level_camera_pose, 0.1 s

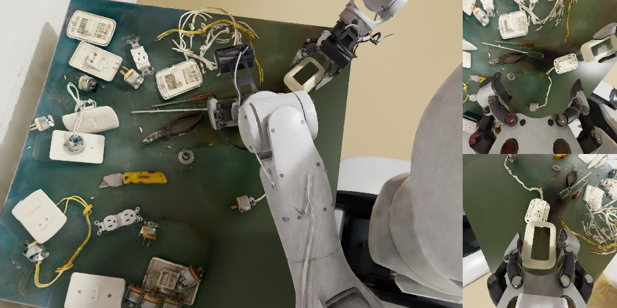R 170 889 421, -65 48 -59, -73 -17 66, 72. L 22 782 309, -19 87 46, 96 7 27, 121. Camera 944, 0 97 25, 100 0 0
R542722355435548441427483566072 L506695327481587546596507527121

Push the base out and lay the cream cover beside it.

R545726357437549440426483565031 L505695327481587546596507528121
